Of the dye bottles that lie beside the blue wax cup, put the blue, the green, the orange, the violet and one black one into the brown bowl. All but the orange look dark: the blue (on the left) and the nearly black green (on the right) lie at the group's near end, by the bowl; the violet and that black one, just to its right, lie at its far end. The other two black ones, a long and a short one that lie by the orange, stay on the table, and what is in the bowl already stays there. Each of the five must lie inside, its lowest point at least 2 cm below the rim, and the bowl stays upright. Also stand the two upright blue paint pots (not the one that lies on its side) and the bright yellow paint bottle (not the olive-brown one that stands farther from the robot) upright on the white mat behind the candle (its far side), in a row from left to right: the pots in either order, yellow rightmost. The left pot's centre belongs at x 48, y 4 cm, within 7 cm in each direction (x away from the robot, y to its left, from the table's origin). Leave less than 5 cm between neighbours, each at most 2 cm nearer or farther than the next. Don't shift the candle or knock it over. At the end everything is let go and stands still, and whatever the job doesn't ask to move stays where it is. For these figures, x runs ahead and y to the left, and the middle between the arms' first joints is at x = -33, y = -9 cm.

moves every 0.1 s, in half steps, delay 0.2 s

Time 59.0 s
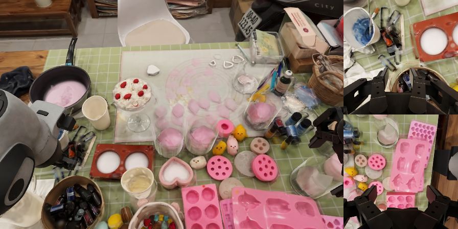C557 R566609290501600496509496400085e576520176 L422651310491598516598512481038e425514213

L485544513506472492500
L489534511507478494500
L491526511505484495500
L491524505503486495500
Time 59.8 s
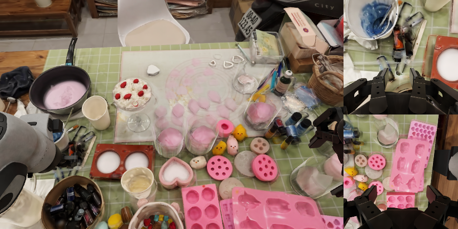C557 R566609290501600496509496400085e576520176 L417664313495598521599503513038e415518228

L497510503501494498500
L497512503501492496500
L497514505501494496500
L497510503
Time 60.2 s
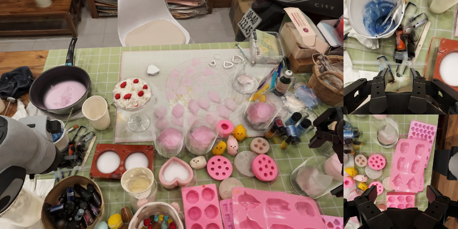C557 R566609290501600496509496400085e576520176 L416666313495598521598501518038e414519230

hold
hold
hold
hold
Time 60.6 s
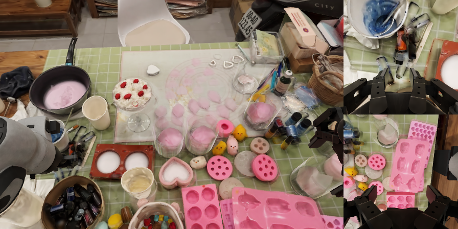C557 R566609290501600496509496400085e576520176 L416667314496598522598500519038e413520232

hold
L501508502
L499514502
L498530509
L496540514
L498540515
L498532515
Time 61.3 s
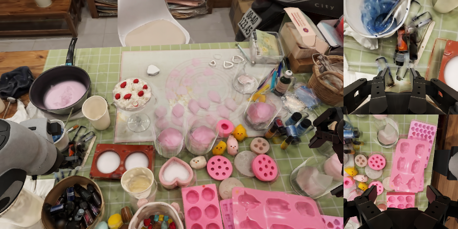C557 R566609290501600496509496400085e576520176 L415672314496598521598500519038e412523237

L499516517
L499510519
L500504521
L499502519
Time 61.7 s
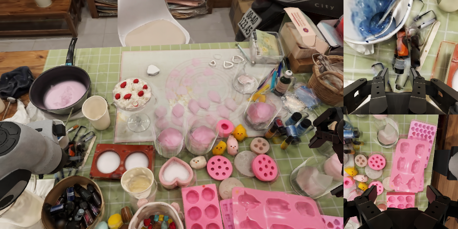C557 R566609290501600496509496400085e576520176 L415676318496598522598500519038e412526243

L499500519
L499502517
L499502513
L499502513
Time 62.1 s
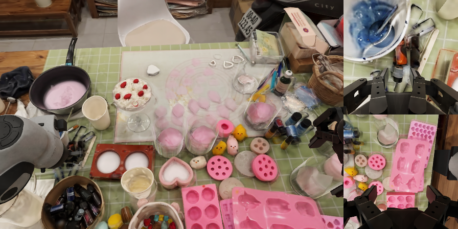C557 R566609290501600496509496400085e576520176 L415676321496597522598500519038e411527244

L500502515
L499502513
L500504508
L499502504
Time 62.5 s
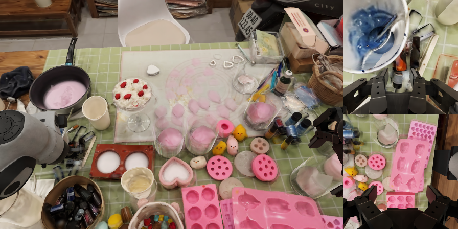C557 R566609290501600496509496400085e576520176 L415676324496597522598500519038e410528245

L499500504500500500462
L501502502500500500462
L501502502500500500466
L500502500500500500476
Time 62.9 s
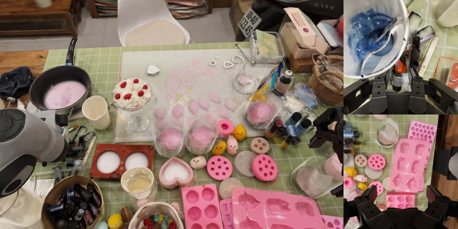C557 R566609290501600496509496400085e576520176 L415676324496597522598500519024e410528246

L500502500500500500484
L500502500500500500483
L500502500500500500483
hold
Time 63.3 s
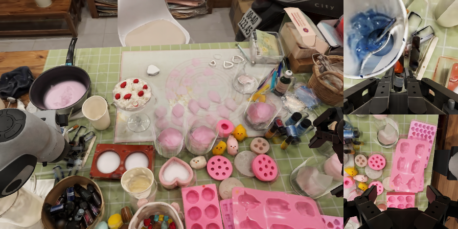C557 R566609290501600496509496400085e576520176 L415676325496597522598500519017e411528246

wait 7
L502500491
L503500482
L503502482
L503502482
L502502485
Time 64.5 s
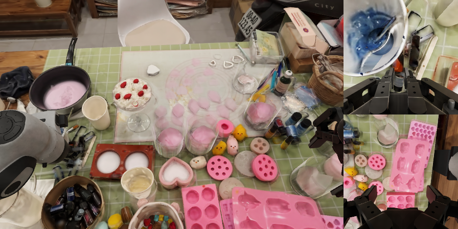C557 R566609290501600496509496400085e576520176 L415676323496597523598500519017e411528246

L502502485498500501514
L501502487498500501509
L500502492498500501509
L500496500
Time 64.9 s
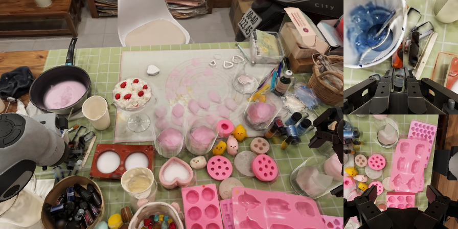C557 R566609290501600496509496400085e576520176 L415677321495598522598500519025e412528245

L499494502
L501494502
L501494502
hold
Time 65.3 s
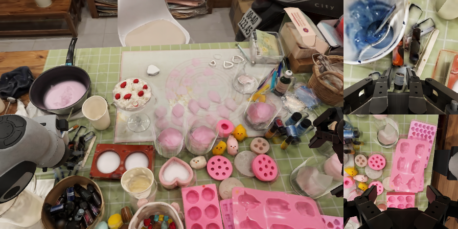C557 R566609290501600496509496400085e576520176 L415677321496598522598500519026e412528245

hold
hold
hold
hold
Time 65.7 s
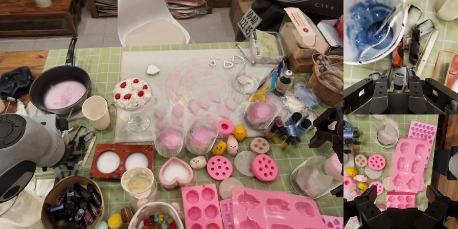C557 R566609290501600496509496400085e576520176 L415677321495597522598500519026e412528245

L497500505
L497500511
L496500516
L498504515
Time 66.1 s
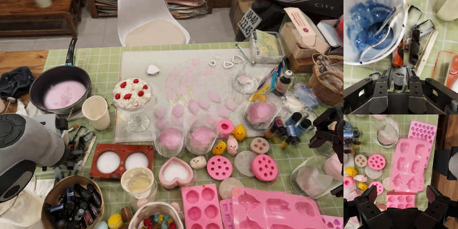C557 R566609290501600496509496400085e576520176 L415676322495597522598500519026e411528245

L499504513
L500504508500500500474
L501502504500500500474
L501502502500500500478
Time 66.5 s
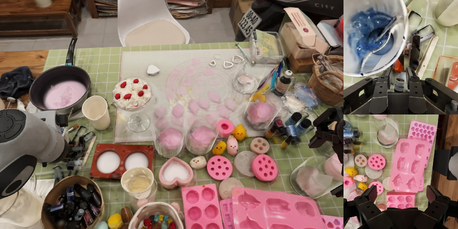C557 R566609290501600496509496400085e576520176 L415676324495597522598501519022e411528246

L501504502500500500485
L501504502500500500485
L501504502500500500485
hold
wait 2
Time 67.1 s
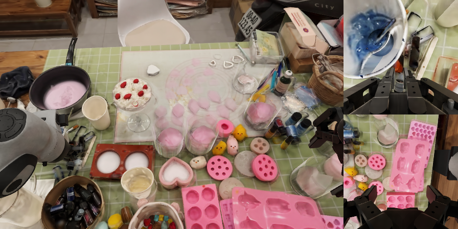C557 R566609290501600496509496400085e576520176 L415676325495597522598501519015e411528246

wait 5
L498502492
L496502487
L498502486
L498502486
L499502490
L499502490
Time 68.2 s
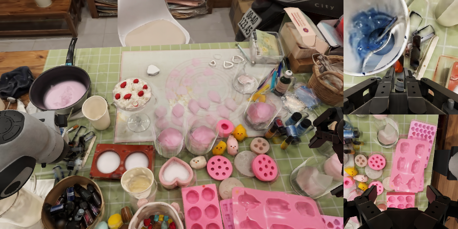C557 R566609290501600496509496400085e576520176 L414676324495597522598500519015e411528245

L499502490500500500514
L500502492500500500509
L500502492498500501509
hold
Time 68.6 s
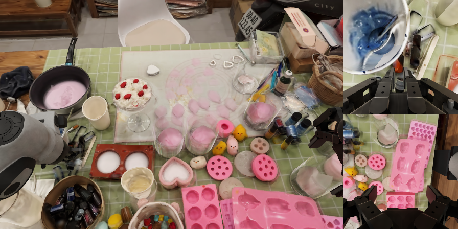C557 R566609290501600496509496400085e576520176 L414677323495597522598500519023e411528245

hold
hold
hold
hold
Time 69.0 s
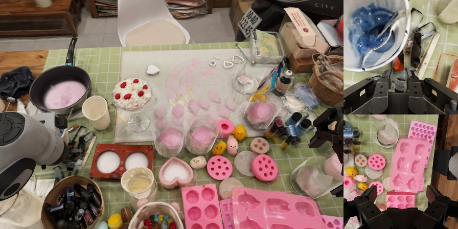C557 R566609290501600496509496400085e576520176 L414677323495597522598501519023e411528245

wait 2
L499502504
L499504511
L498504515
L497506513
L498504509
L499504504499500498476
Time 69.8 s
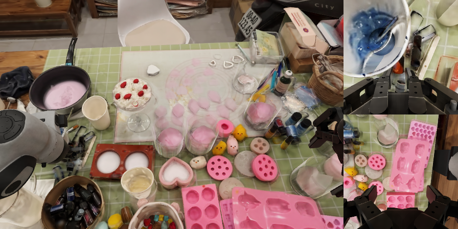C557 R566609290501600496509496400085e576520176 L414677324495597522598501519023e411528246

L501504504499500498476
L501504502500500500481
L501504502500500500485
L501504502500500500485
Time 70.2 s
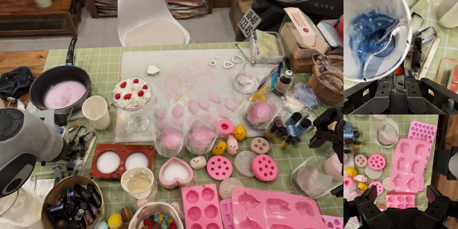C557 R566609290501600496509496400085e576520176 L414677325496598522598500519015e410529246

L500504500500500500485
hold
hold
hold
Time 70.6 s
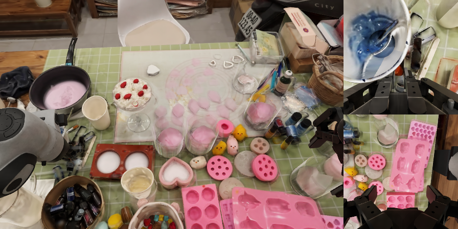C557 R566609290501600496509496400085e576520176 L414677325496597522598500519015e410529246

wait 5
L502498499
L502494499500504500490
L511480495500508500490
L516466491500508500490
L524450483501502502490
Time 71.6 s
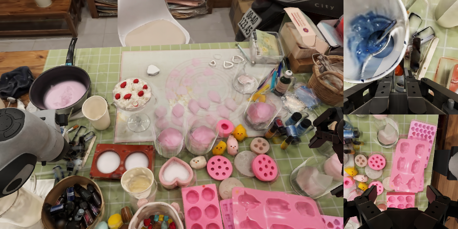C557 R566609290501600496509496400085e576520176 L415676325497597522599500516015e411527244

L531444477
L536446465497492505490
L532450458493488506490
L528454451493486506490
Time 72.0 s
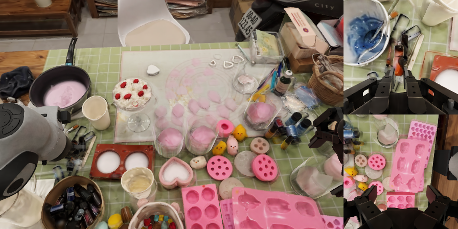C557 R566609290501600496509496400085e576520176 L421666321495598522599501517015e414522235

L527458447493484506490
L523468440488482508490
L523472442483482507490
L525478441480482503490
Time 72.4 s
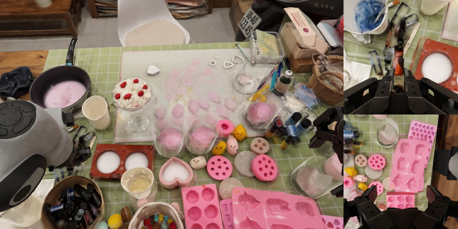C557 R566609290501600496509496400085e576520176 L426659310488598514596508528015e421516223

L522482438478482502490
L520496438478484502490
L521504448482486501490
L513504472490492501490
